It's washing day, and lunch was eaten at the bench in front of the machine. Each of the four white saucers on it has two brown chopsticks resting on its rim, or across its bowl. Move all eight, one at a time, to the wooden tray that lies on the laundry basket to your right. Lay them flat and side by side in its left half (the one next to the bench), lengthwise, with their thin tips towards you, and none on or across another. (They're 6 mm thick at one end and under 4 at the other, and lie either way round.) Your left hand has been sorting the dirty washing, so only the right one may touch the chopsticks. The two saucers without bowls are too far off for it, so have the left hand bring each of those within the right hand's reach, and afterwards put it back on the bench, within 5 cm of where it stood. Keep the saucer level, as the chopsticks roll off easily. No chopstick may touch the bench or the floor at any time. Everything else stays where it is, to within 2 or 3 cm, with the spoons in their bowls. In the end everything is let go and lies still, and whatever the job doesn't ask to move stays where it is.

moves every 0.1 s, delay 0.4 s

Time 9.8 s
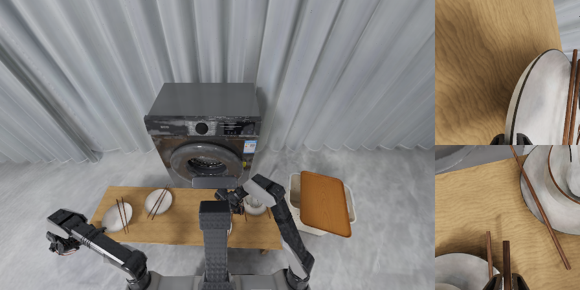C549 R510745339505599516597499474003 L326756321539571558538430560006

R499497500
R499497500
R499497500
hold
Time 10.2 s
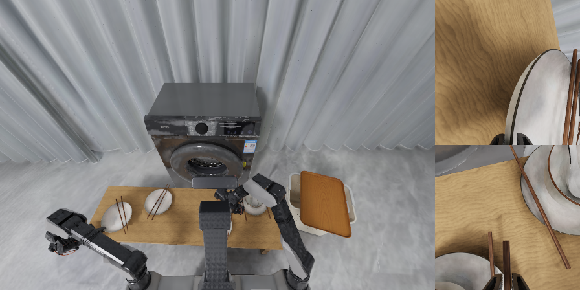C549 R510745339505599516597500474003 L326756321539571559538430560006

hold
hold
hold
R503500501 L502499501
R507499503 L505497502
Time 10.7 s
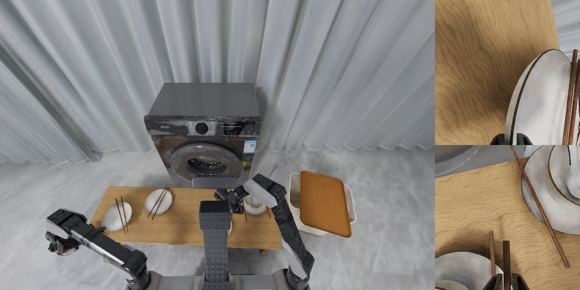C549 R510744339504599516597500474003 L326756321539571559538430560006

R516499506 L509493504501501501495
R524499509 L513490506
R531498512 L519486508501503501495
R534497514 L524483510501504501495
R536498514501503500497 L528481512501505501495
R537498514501503500497 L530479512501505501495
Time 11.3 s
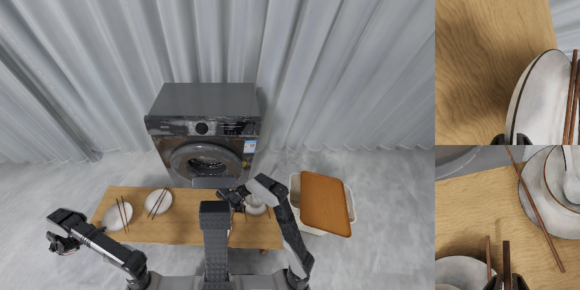C549 R514743341505598517597500475003 L328754321538571559539429559006

R537499513 L532479512501505501495
R537500514 L532480512500505501495
R537500513 L533481512500505500495
R537500513 L534482511500506500495
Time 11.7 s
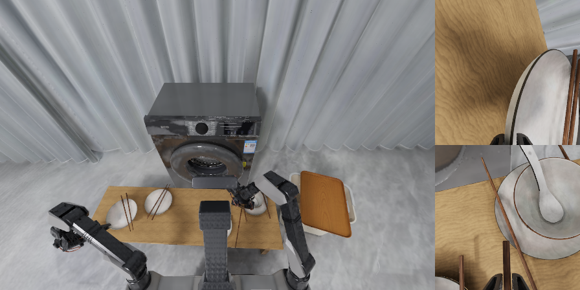C549 R527742346505598517597500475003 L338747324541570558541429557006

R537500514500503500497 L535485510500506501495
R537500514 L535488510500505501495
R537500513 L537491510500505500495
R537500513 L538494510500506500495
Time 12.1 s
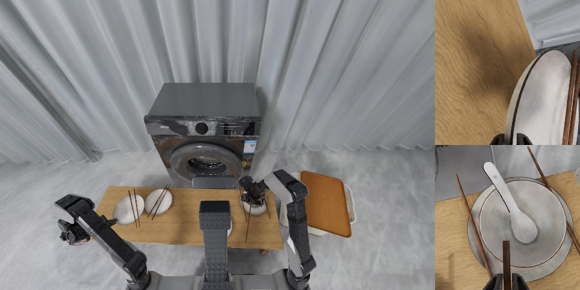C549 R540742351504598517597500474003 L351739328544570556545429554006

R537501513 L539497510500507500495
R537501514 L539498510500507501495
R537500515500503500497 L539499509500506501495
R537501514 L540499509501506501495
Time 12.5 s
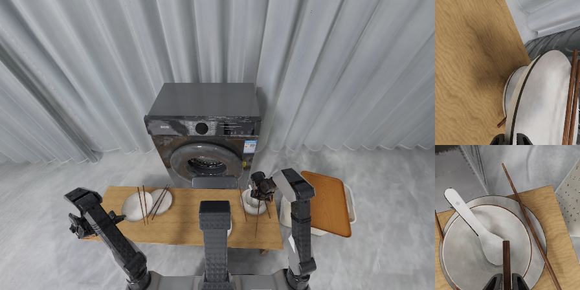C549 R554742356504599517596500474003 L364736332547570554548429552006

R537502513 L540499508501507500495
R537503512 L540499508501507500495
R537503512 L540500508501507501495
R537504512 L540500508501508501495
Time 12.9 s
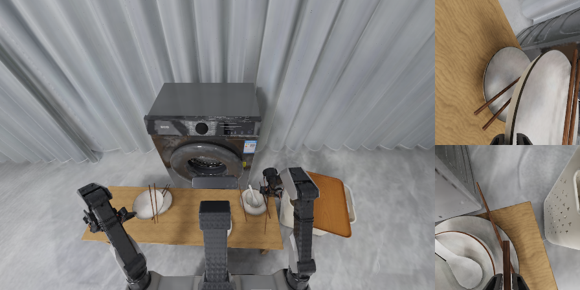C549 R567742361504598517596501472003 L378735335550571550550429549006

R537505512500502499497 L541499507501507500495
R537507512 L540499507502507500495
R537507511 L541499507502507501495
R537508511499502500497 L541499507502507501495
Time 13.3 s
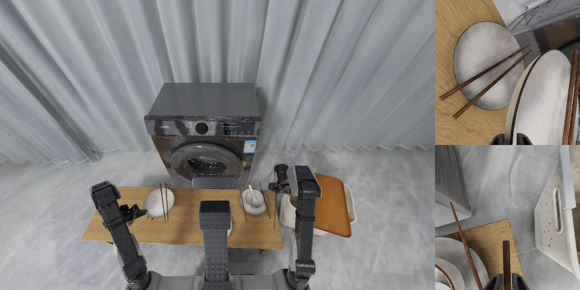C549 R581742366504598517596501472003 L393735338553571546554429546006

R537508511 L541498507502508500495
R537508511 L541498506502508500495
R537508511499502500497 L541498506502507500495
R537508511 L541497507503507500495
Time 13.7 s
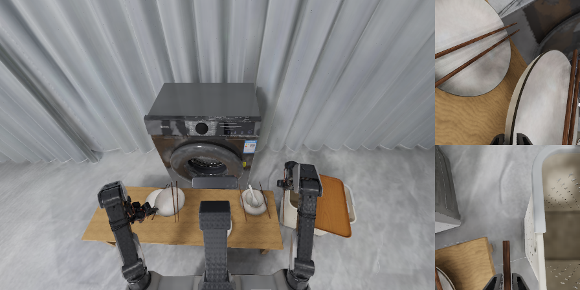C549 R594743372505598518596500471003 L408736340555571543557430543006

R537509511 L541497506503507500495
R538509511 L541497506502507499495
R538509510499502501497 L542497507503507499495
R537509510 L542497508503507499495
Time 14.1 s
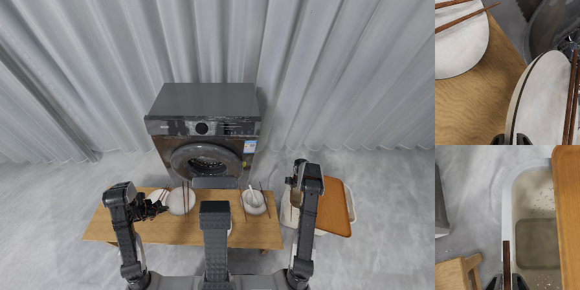C549 R608744377506598518595500470003 L422736342558572539560430540006

R534509509 L542497508503507499495
R528509507 L539497507503506499495
R518508503 L528497506503505499495
R511507501499501500497 L523497506503504499495
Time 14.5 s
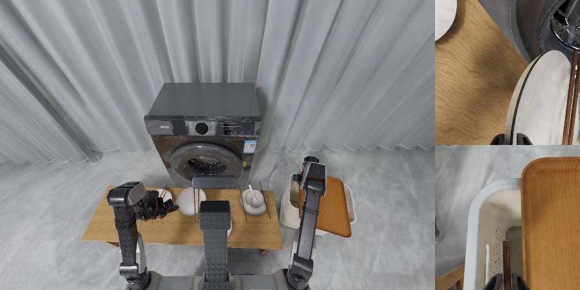C549 R621745382505598518595500469003 L437736342561572534562430536005

R508505500 L521497506503503500495
R507504500 L522497505502503499495
R507504498 L517497505502502499495
R504504498 L514497505503502499495
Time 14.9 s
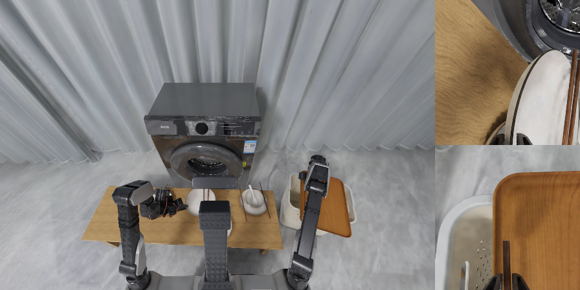C549 R628747384506598517595500469003 L448736343562572531564430532005

R503503498 L513497505503501499495
R502503498 L513497505
R502503498 L512496506503501499495
R502503498 L511496506503502499495
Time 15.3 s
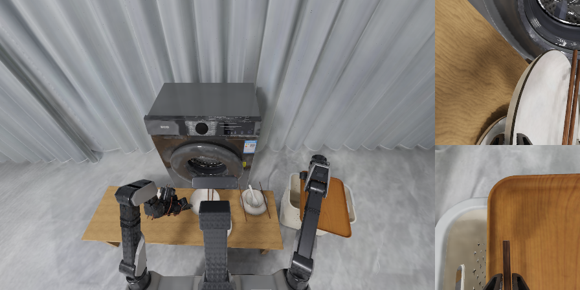C549 R630747385506598517595500469003 L453736343563572529565430530005

R502502498 L510496506503501499495
L510497505
L509497505
L507496506503501499495
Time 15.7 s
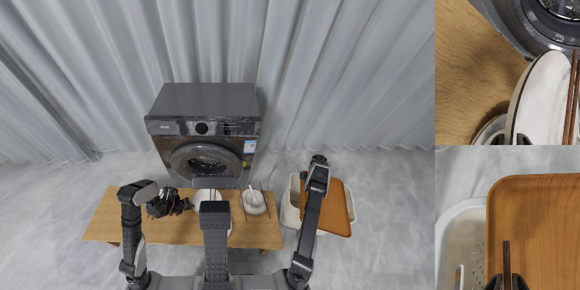C549 R630747384506598517595500468003 L456736343564571528565430529005

L505496506503500499495
L504496505
L504496505
L504496505
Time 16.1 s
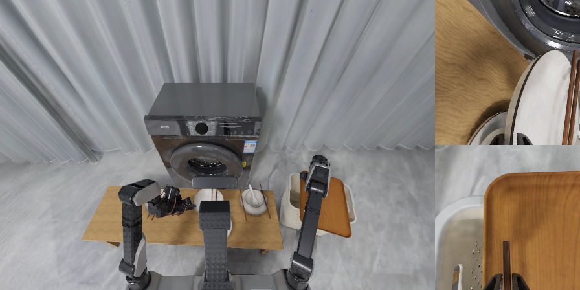C549 R630748384506598517595500468003 L458736343564572528566430529005

L503497504
L502498503
L501499502
hold
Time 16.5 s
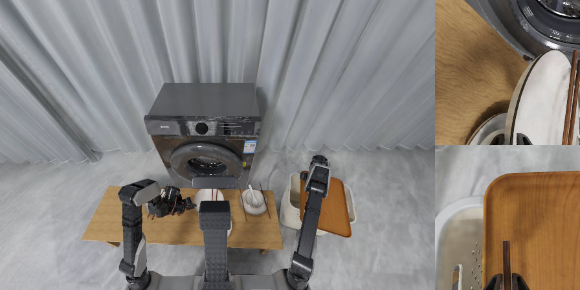C549 R631748384506598517595500468003 L458736344564571529565430528005

hold
hold
hold
R500502500
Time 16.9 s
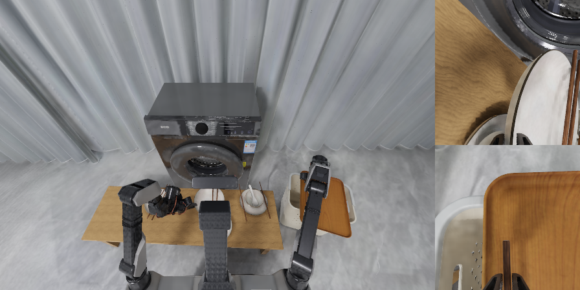C549 R631748384506598517595500468003 L459735345564570530565429527005

R500503500
R500505499
R501507500
R500507499
R500507499
R500507499
R500506500
R499506500
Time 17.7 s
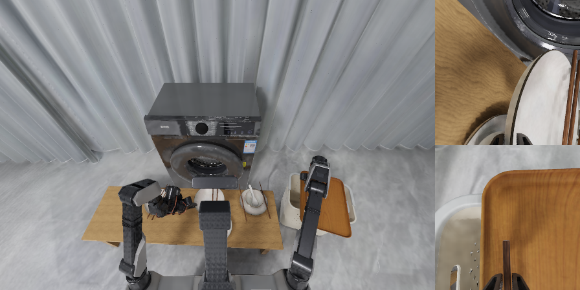C549 R631750384506598517595500468003 L459735345565570530565429527005

R499505500
R499506500
R499506500
R499507500
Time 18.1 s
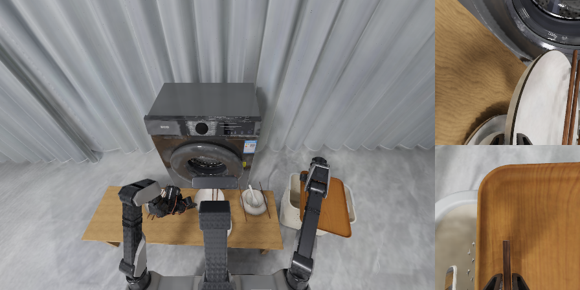C549 R631752384506598517595500468003 L459735345565570530565429527005

R499507500
R498507500
R498506501
R498506501
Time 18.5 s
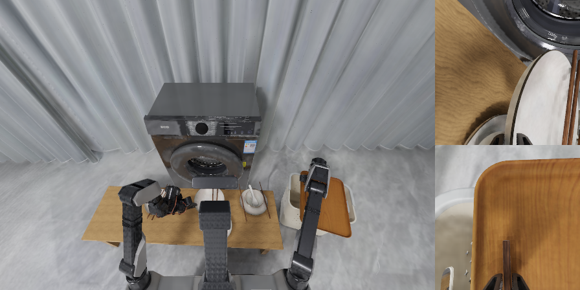C549 R632753383506598517595500468003 L459735345565570530565429527005

R498507501
R500500500
hold
hold
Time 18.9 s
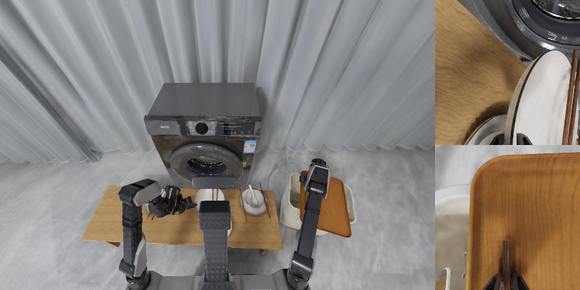C549 R632755383506598517595500468003 L459735345565570530565429527005

hold
R499501500500500500514
R499501500500500500507
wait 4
R500497500 L502500500
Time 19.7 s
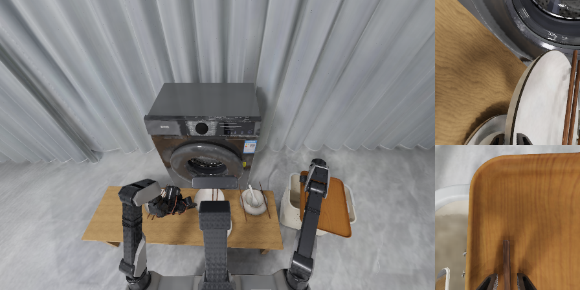C549 R632755383506598517595500468010 L459735345565570530565429527005

R499495500 L505500500
R496488498500500500511 L512500500500502500495
R492483496500500500511 L517500500500503500495
R486474495500500500507 L523500499500504500495
R481470494 L527500499499504500495
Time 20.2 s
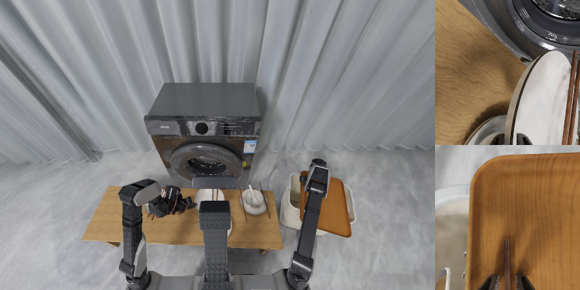C549 R632755383506598517595500468010 L459735345564571530565429528005

R476468493 L533500499499505499495
R475468491500500500500 L536500499500506500495
R475468492499499500500 L537500498500506500495
R476469491 L537500498500505500495
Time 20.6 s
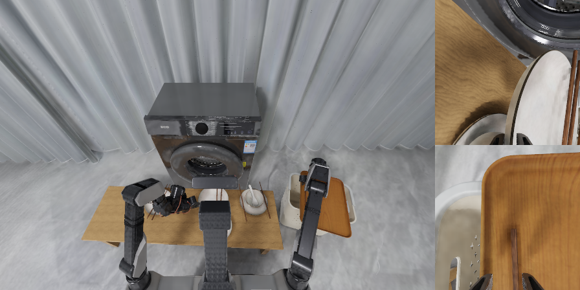C549 R627748380504599515595501468021 L467735345565571528566429525005

R476470491499500500500 L537500499500505500495
R476469490 L537500498499505499495
R475469490 L537500498499505499495
R475469489499499500500 L537500498500505500495
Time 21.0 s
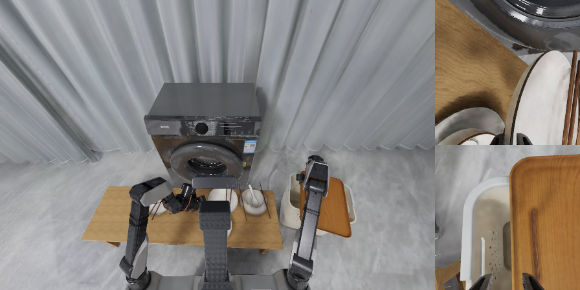C549 R618738377504599514595501468021 L481735345567571524568429520005

R473473489 L537499497500506500495
R473477489500500500500 L537499497500506500495
R470484487499500500500 L537499498501505500495
R469488485 L537499498501505500495
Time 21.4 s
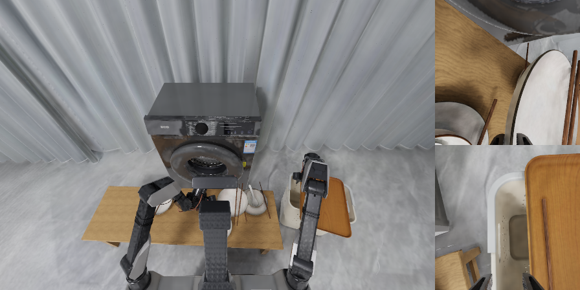C549 R609728372503599511595500468021 L495736345568571519569429517005

R467493484499499501500 L535499496500505500495
R467495485 L533499496500504499495
R466495486499499501500 L527499497500503499495
R466496485 L521499498500503500495
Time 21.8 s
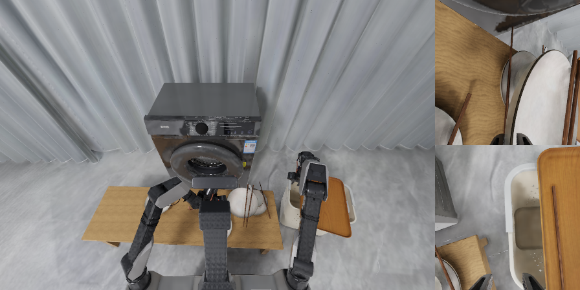C549 R598723367503600508594500467021 L509736344569571514570429512005

R467496485 L514499499
R466496484499498500500 L510498499
R466496484 L505498499
R466497485499499501500 L502498499
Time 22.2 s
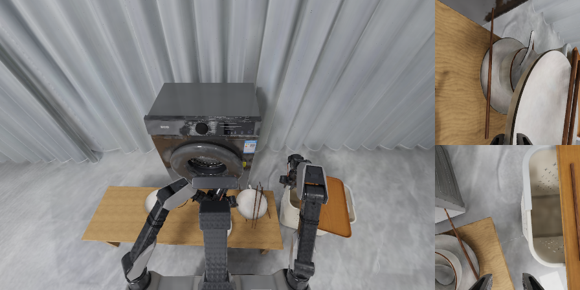C549 R585723361502600506594500466021 L519736343570571511570429509005

R467497484499499501493 L501498499
R467497485499498501493 L501498500
R469497485 L501498500
R473497488 L501498500
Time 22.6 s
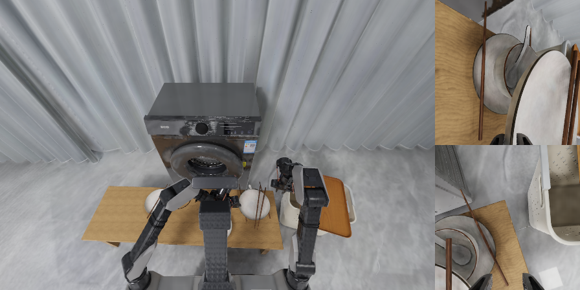C549 R572723355502600503594499466021 L521736343570571511570429508005

R478497490500499501500
R487497495
R491498496
R491498495
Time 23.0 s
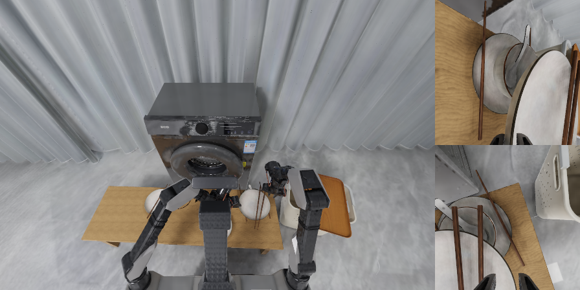C549 R560723349501600501594499467014 L521736343570571511570429508005

R490498494
R491498496500499501500
R492498497
R495498498
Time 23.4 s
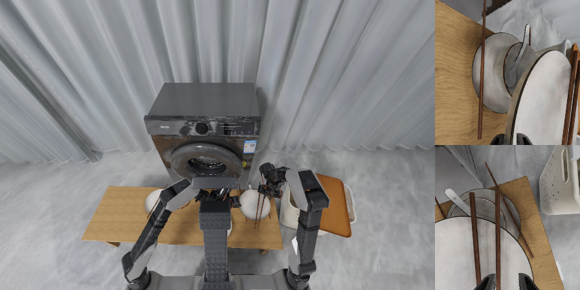C549 R556722347501600501594500467014 L522736343570571511570429508005

R495498497
R494498497
R494498497500500500500
R497498498
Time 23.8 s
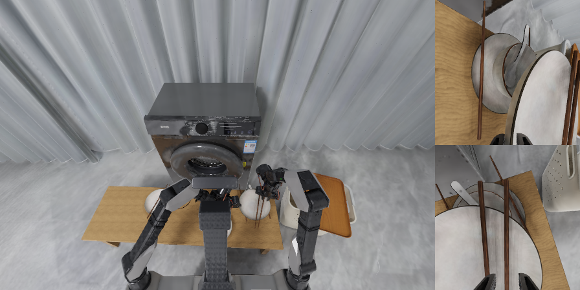C549 R553722346500600500595500468014 L522736343570571511570429508005

hold
hold
hold
R502504500500501500500
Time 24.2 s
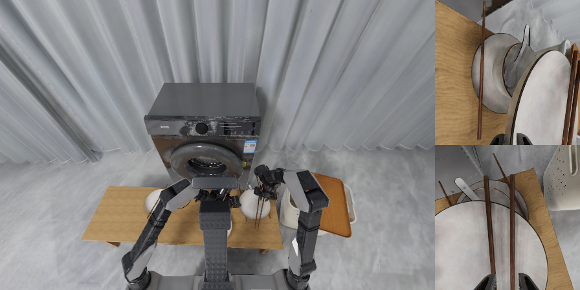C549 R551722345500600500595500468014 L522736343570571511570429508005

R504509499500503500500
R504517499
R504523499
R502525499
R501523498
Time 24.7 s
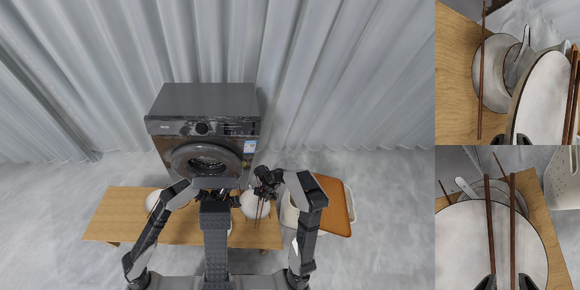C549 R551723345500600501594500467014 L522736343570571511570429508005

R501517499
R502511499
R501506500
R501504500
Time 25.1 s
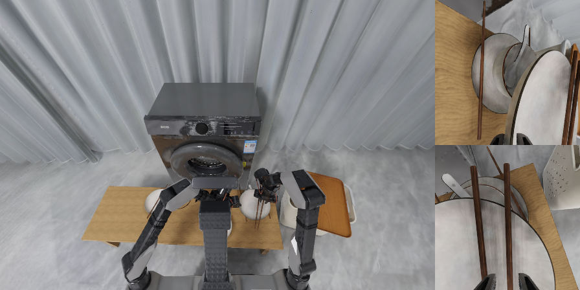C549 R552731345500600501594500465014 L522736343570571511570429508005

R501502500500500500485
R501501500500500500485
hold
hold
